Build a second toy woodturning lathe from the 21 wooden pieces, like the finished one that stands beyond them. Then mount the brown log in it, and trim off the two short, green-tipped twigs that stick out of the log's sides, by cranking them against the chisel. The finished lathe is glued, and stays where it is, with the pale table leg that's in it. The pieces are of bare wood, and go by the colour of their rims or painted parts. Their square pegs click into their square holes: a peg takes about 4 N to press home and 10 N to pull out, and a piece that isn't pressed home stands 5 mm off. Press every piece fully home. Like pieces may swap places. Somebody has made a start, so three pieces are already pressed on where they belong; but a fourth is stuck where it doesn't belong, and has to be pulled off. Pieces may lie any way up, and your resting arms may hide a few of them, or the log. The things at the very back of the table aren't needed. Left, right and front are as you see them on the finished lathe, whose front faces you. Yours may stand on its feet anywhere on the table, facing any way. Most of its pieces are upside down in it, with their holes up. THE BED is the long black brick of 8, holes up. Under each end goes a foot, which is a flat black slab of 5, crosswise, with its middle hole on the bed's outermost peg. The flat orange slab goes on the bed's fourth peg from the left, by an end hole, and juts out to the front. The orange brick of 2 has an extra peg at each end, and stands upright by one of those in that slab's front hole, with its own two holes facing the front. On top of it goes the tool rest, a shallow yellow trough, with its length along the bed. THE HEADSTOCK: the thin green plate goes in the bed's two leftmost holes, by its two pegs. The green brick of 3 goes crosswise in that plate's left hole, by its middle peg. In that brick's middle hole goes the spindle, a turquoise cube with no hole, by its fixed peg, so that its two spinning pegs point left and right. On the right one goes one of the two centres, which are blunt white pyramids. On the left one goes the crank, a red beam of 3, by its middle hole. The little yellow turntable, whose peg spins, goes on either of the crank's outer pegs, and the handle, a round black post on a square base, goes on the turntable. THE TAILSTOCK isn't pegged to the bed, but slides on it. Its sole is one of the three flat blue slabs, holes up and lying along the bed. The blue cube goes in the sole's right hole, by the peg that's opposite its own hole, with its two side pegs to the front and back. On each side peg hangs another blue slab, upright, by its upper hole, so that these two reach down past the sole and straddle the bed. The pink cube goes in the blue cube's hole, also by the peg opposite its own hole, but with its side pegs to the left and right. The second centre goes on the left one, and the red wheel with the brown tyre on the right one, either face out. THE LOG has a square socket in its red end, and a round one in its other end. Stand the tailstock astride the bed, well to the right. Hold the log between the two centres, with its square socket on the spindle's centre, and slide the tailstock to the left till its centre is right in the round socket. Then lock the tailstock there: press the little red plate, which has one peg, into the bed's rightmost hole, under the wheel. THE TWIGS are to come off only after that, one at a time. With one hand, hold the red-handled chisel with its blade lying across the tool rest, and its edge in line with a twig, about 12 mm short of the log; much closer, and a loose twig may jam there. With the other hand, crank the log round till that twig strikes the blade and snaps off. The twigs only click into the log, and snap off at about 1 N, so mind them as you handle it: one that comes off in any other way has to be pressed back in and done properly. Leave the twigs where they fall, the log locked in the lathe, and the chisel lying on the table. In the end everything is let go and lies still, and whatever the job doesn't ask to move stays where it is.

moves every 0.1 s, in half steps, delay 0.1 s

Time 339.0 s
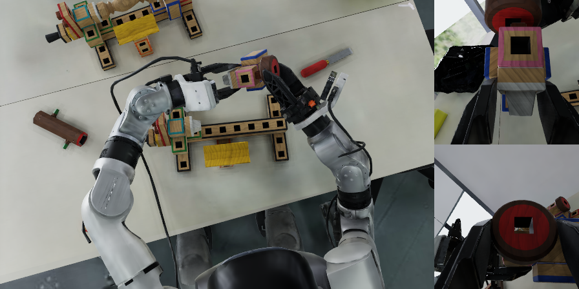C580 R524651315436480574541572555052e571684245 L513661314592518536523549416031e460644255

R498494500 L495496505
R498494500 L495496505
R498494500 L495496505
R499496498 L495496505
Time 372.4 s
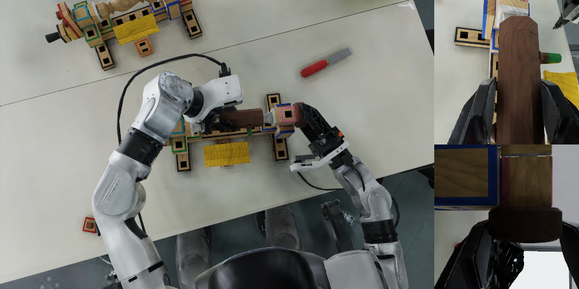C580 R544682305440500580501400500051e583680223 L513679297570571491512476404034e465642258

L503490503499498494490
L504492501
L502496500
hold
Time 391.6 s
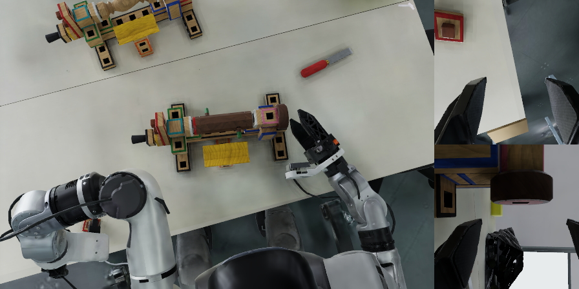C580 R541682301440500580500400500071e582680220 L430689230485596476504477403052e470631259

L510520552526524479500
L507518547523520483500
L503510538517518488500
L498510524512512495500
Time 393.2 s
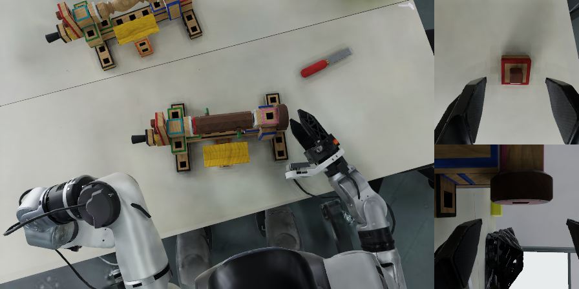C580 R541682301440500580500400500071e582680220 L434701243502600499484499401052e465632257

L488490499
L492494500
L496496501
hold
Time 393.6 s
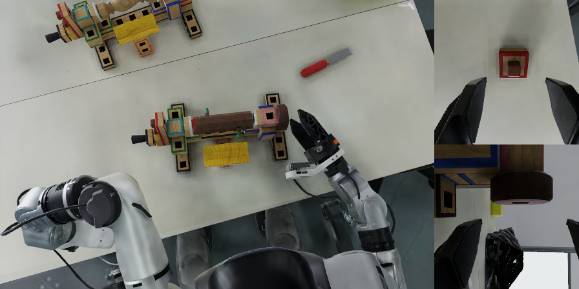C580 R541682301440500580500400500071e582680220 L433700243500600498484498401052e465632257

hold
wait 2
L501516502502500499500
L499528504
L499528504
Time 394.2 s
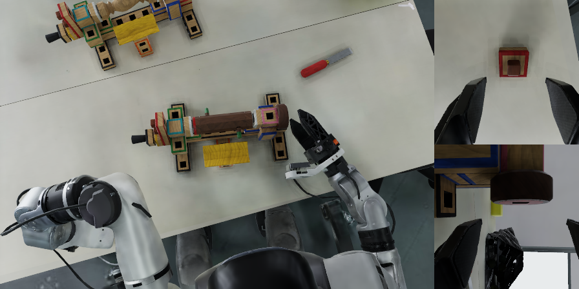C580 R541682301440500580500400500071e582680220 L433701243500600498484498401052e465633257

L499524504
L501524502
L502518499
L502516500
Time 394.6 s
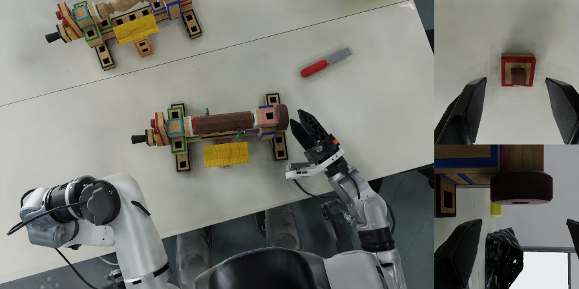C580 R541682301440500580500400500071e582680220 L433706243501600500484500401052e464636257

L500518498
L500520498
L500518498
L500518498
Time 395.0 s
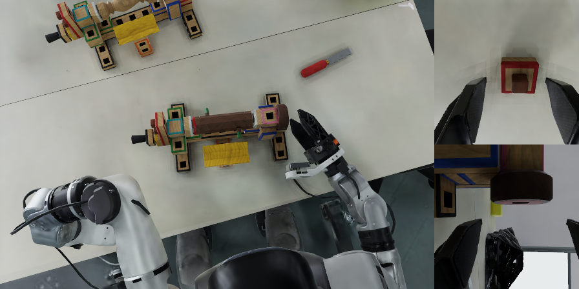C580 R541682301440500580500400500071e582680220 L433708243501600500484500401052e464638257

L500516498
L502514500
L502508499500502500460e503518503
L502506499500500500460e503516503
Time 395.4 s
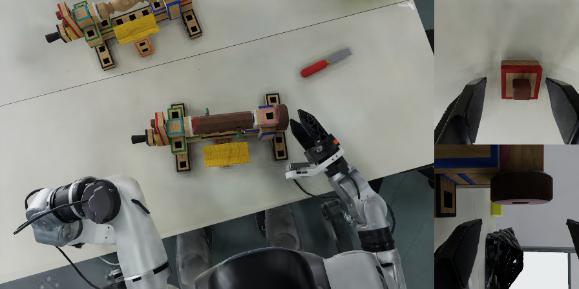C580 R541682301440500580500400500071e582680220 L433710244500600500483500401038e464640258

L499502496500500500462
L501502496500498498470
L501502496500498500470
L501502496500498500470
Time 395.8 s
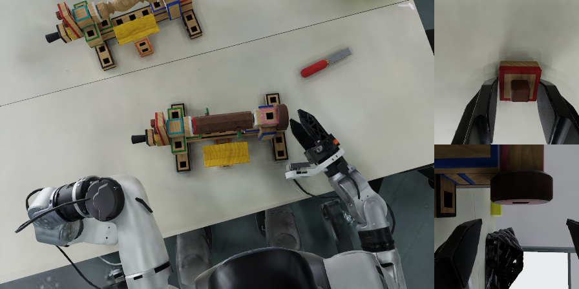C580 R541682301440500580500400500071e582680220 L433710244500600500483500401031e464641258

L501502496
L501502494
L501502496
L501502496
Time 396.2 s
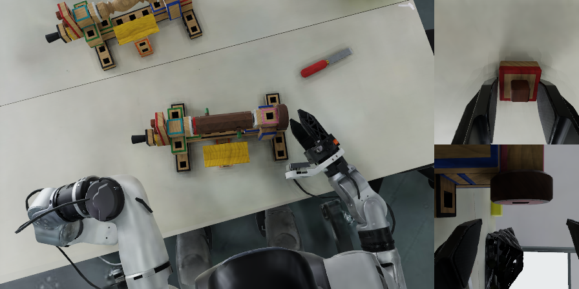C580 R541682301440500580500400500071e582680220 L433710244500600501483501401031e464641258

hold
hold
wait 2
R500498492498498501480 L500492498
R502496484495496505480 L500480498
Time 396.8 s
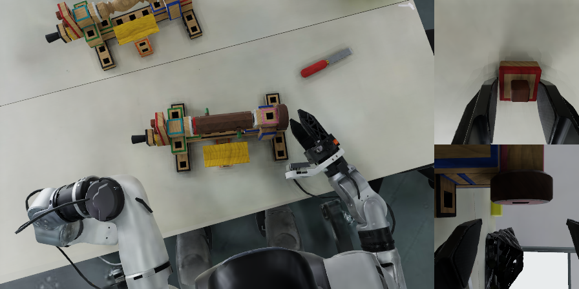C580 R542682301440500580500400500066e582680219 L433710244500600501483501401031e464641258

R502492476489494510490 L496452493494498507490
R501488471488492514500 L487430485488496514490
R499488479491494512500 L489444485487496511490
R499488479490492514500 L485446476482494516490
